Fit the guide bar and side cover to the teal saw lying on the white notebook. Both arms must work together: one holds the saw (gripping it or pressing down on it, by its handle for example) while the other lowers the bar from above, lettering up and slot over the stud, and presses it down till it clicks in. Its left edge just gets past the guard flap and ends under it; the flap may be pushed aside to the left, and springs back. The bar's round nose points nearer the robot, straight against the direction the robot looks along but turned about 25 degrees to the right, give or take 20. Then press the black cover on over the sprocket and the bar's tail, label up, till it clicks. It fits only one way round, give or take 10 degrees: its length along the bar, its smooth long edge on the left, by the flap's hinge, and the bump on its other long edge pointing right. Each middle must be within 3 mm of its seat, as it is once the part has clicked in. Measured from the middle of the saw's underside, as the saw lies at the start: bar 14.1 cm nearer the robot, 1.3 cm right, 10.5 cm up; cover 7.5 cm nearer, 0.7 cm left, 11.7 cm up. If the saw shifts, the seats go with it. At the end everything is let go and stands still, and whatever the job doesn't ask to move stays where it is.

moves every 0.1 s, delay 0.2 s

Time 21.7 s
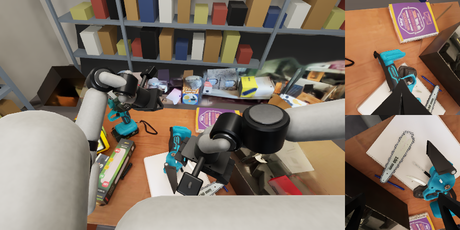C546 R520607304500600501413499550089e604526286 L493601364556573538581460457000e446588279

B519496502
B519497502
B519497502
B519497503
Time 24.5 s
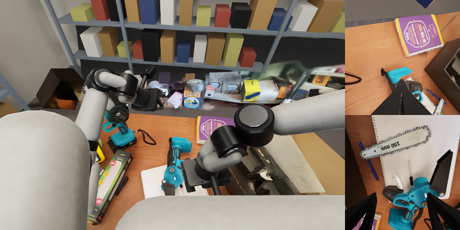C546 R522621297499600499402499481061e601527287 L493606362556573538581460457000e447594277

R501506496500481500500
R501506496501481500500
R500506495501480500500
R500506495500480500500
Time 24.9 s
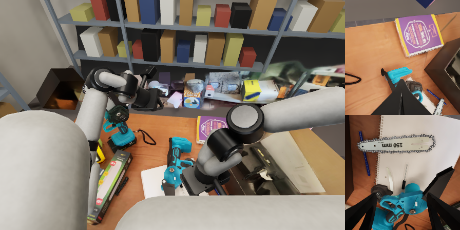C546 R522624296500600500411499455061e597528290 L493606362556573538581460457000e447594277

R501506496500481499500
R501507495500481499500
R501507494500481500500
R501507494500481500500
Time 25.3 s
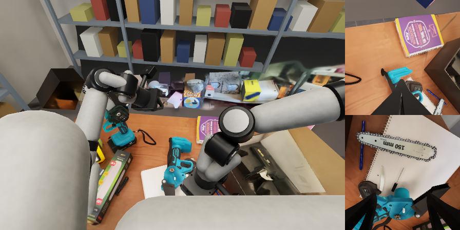C546 R522627294500600501428500430061e594530294 L493606362556573538581460457000e447594277

R501507493499481500500
R500507493499480500500
R501507493499481499500
R501508493499481499500
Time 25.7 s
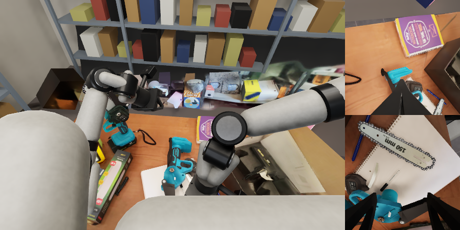C546 R522630292499600501450501413061e591532296 L493606362556573538581460457000e447594277

R501508493500481500500
R501508493500481500500
R501507492499480499500
R499506492499480500500
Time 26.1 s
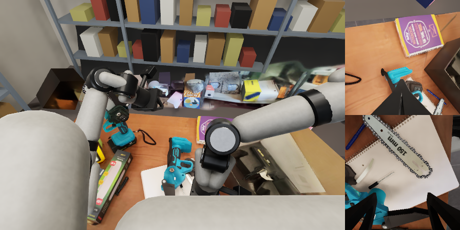C546 R522633291499600502475501403061e588535298 L493606362556573538581460457000e447594277

R499506493499480500500
R500507492499481499500
R499509493499481499500
R500511495500480500500
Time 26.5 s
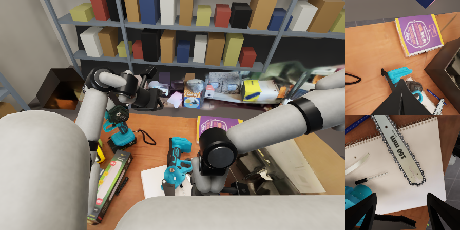C546 R522637289499600501502501400061e585538300 L493606362556573538581460457000e447594277

R500519498501482500500
R499523500501485500500e469492509
R498523499501488500500e467492509
R498510502501493500500
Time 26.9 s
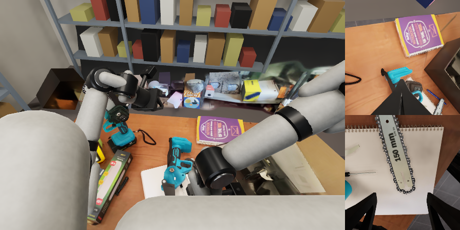C546 R522642286500600500525500403061e580538302 L493606362556573538581460457000e447594277

R496508502501494500500
R499510501500494499500e479494504
R500512501500494500500e475491504
R498507501501494500500
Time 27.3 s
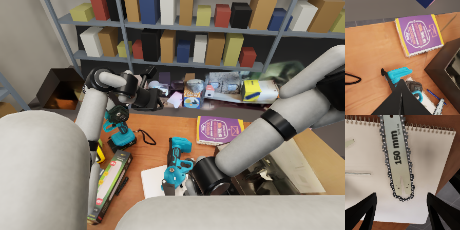C546 R521649286499600500537500407061e571537304 L493606362556573538581460457000e447594277

R499506504501495500500
R500506501501496500500
R501507501501497500500e481493501
R500507499500496500500e477492501
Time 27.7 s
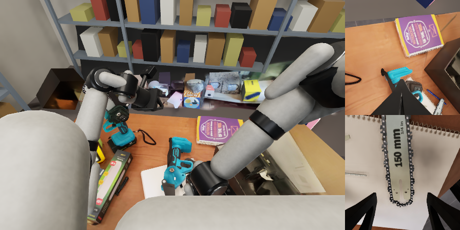C546 R521654286499600500544500410061e563536305 L493606362556573538581460457000e447594277

R499504504501496500500
R497501505
hold
hold
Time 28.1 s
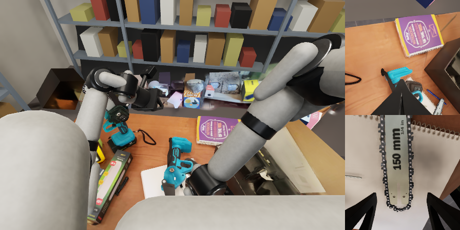C546 R521657285499600499547500412061e558535305 L493606362556573538581460457000e447594277

R502499501
R502499501
hold
hold
hold
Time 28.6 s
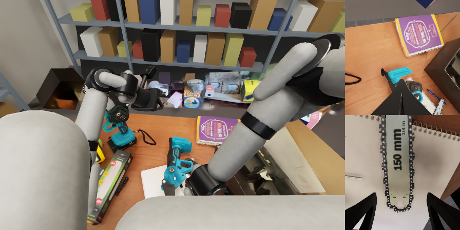C546 R521657285499600500548500412061e558535305 L493606362556573538581460457000e447594277

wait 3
R500502501
R500505502
R501507502
R501507498500500500500e491502500
R500507498e489501500
R498506501500499500500
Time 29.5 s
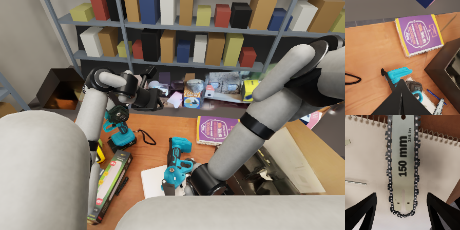C546 R522659287500600501548501412061e557536305 L493606362556573538581460457000e447594277

R498506505
R500506501
R499506497
R499507496
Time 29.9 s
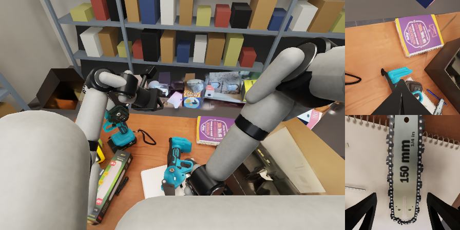C546 R522661288500600501549501413061e554537306 L493606362556573538581460457000e447594277

R499506497
R499505497
R498505497
R499506497
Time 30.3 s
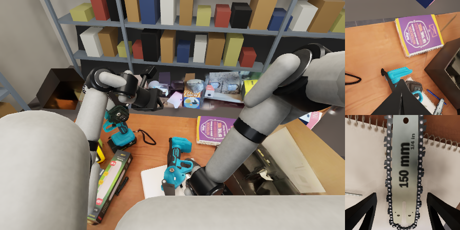C546 R522664288500600501549501413061e554539306 L493606362556573538581460457000e447594277

R499506496
R499505497
R499505497
R499503497500500500460
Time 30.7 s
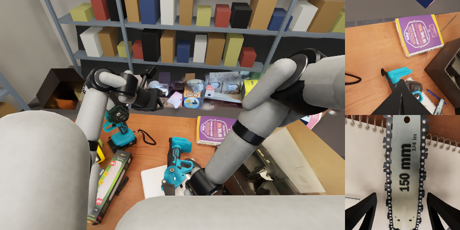C546 R522666288500600501549501413061e554540306 L493606362556573538581460457000e447594277

R500500500500500500460
R500500500500500500460
R500500500500500500462
R500500500500500500462
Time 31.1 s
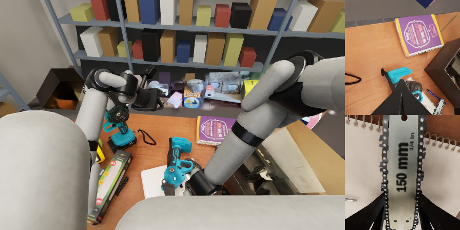C546 R522666288501600500549500413039e553541306 L493606362556573538581460457000e447594277

R500497499500503500462
R501494497500506500490
R502494494500513500490
R503495495501518500490
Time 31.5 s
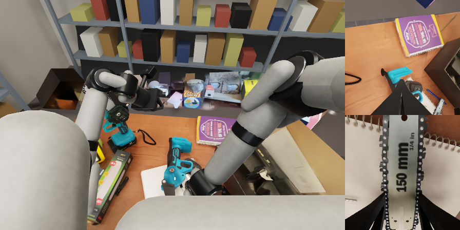C546 R522666287501600500548499412038e554541306 L493606362556573538581460457000e447594277

R504498495501519500490
R504499491499519500490
R503499490499519500490e531515496
R504499492499519500490e534518494
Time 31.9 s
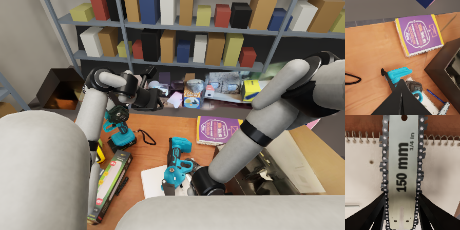C546 R524665287501600501530501405038e559542305 L493606362556573538581460457000e447594277

R507501491499519500490
R509501492499519499490
R504500494499518500490
R502500494499517501490e525513490
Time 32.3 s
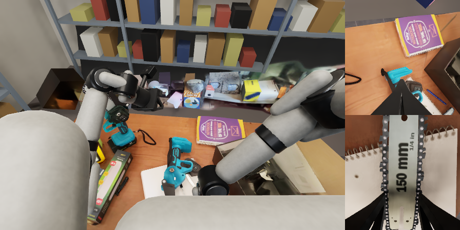C546 R526665285501600501501501400038e571547303 L493606362556573538581460457000e447594277

R501502494500511501490e521514491
R502505493499505501490
R502503495
hold
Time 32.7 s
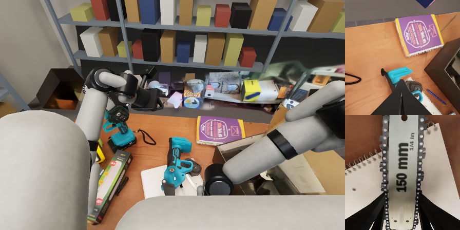C546 R527666284500600501482501402038e578551301 L493606362556573538581460457000e447594277

R499500498500501500527
R499500498500501500527
R499500497499501500524
R500500500500500500506 B500500500
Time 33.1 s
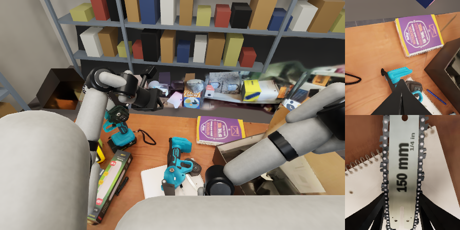C546 R527666284500600502481501402049e579552300 L493606362556573538581460457000e447594277

R500500500
hold
hold
R496497500498501500500
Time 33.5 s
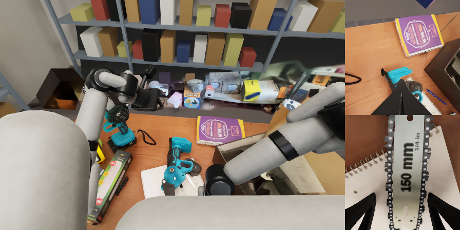C546 R527666285500600502481502402063e579552300 L493606362556573538581460457000e447594277

R491495500497502500500
R484495501
R480495502
R483497500
R487498499
R490499500
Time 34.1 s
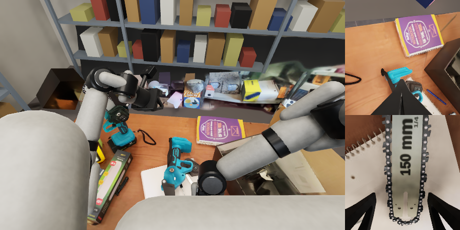C546 R522665285499600500480500402063e576552301 L493606362556573538581460457000e447594277

R490499501e498507500
R491499500e498507499
R492499499
R493499500
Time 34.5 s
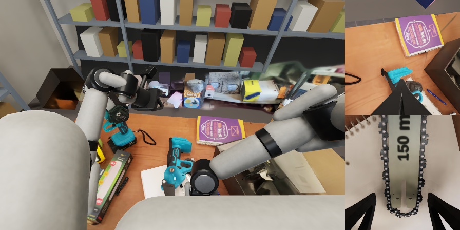C546 R518665286499600500480499402063e574554302 L493606362556573538581460457000e447594277

R492498501
R495499500
hold
hold
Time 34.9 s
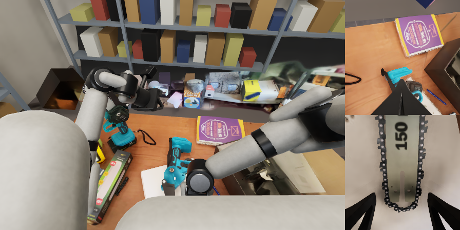C546 R515665286499600500480500402063e573555302 L493606362556573538581460457000e447594277

hold
hold
hold
hold
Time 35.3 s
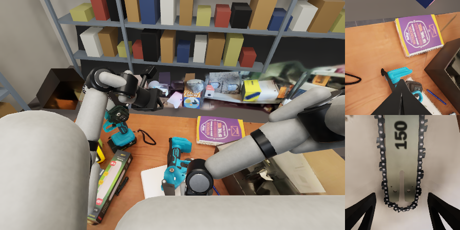C546 R515665286499600500480499402063e573556302 L493606362556573538581460457000e447594277

hold
R498501500
R497503501
R498503500
R499503500
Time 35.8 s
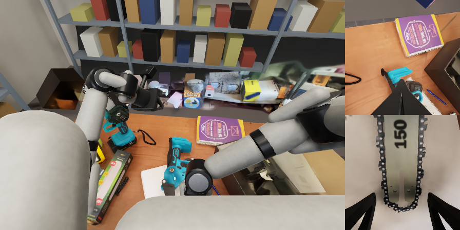C546 R515665286500600499480499402063e573556302 L493606362556573538581460457000e447594277

R499503499
R500504500
R500500500
hold
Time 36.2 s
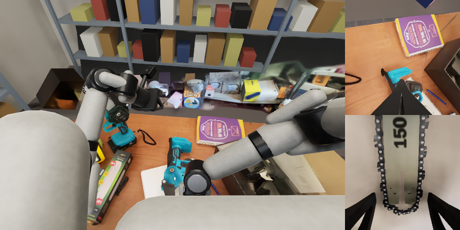C546 R515666286500600499479499402063e572557302 L493606362556573538581460457000e447594277

hold
hold
R500500500500500500460
R500500500500500500460
R500500499500500500460
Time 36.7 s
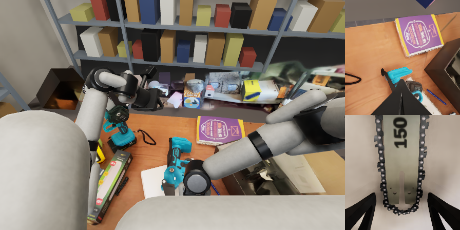C546 R515666286500600500479500402056e572557302 L493606362556573538581460457000e447594277

R500500499500500500461
R500500499500500500461
R500500499500500500461
hold
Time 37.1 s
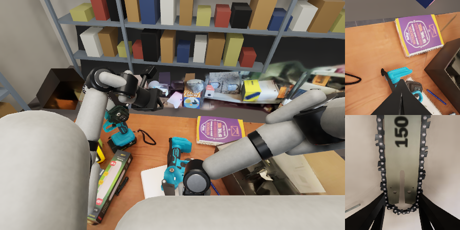C546 R515666286500600500479500402039e572557302 L493606362556573538581460457000e447594277

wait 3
R501491498
R502483497
R505473492
R512469493
R512465494 L501500500
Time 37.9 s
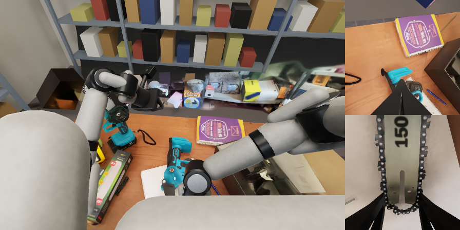C546 R514664284499600498480498402039e572556302 L493606362556573538581460457000e447594277

R510463497
R508475501 L502500500
R503474505 L512508498497499499500e511498497
R502467505 L521516496495497499500
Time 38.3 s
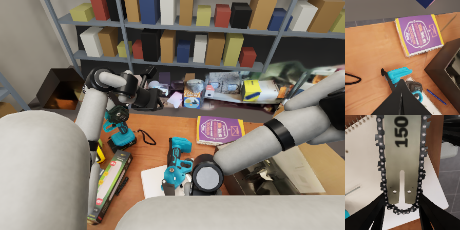C546 R517651279499600498480498402039e578547302 L493606362556573538581460457000e448594277

R501468504 L519512495495498498500
R499473509501500500490 L518513495494498497500
R500474512501502499490 L518519496492496498500
R498478515501507499490 L519527495489494497500e530497494
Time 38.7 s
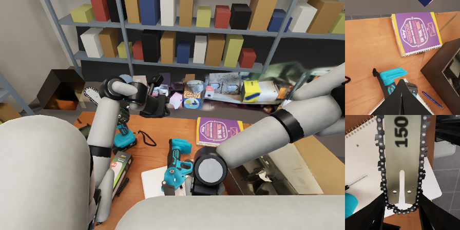C546 R515646282499600499479498402039e577544304 L498617364556574536581457461000e453601278

R497485513499511498490 L518527494488494496500
R496492517500513498490 L513525497488494496500
R494495518500513499490 L512527498488494496500
R494497517499513499490 L508528497488494497500
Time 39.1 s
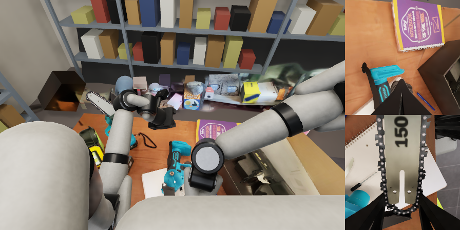C546 R515644285501600497471498404039e577542304 L502630362556577530583451473000e462604276

R493498518499513499490 L508526497488495497500
R493499518500513499490 L504523498489495498500
R493499517500513499490 L502521498490495498500
R492499517499513500490 L501519500491495498500
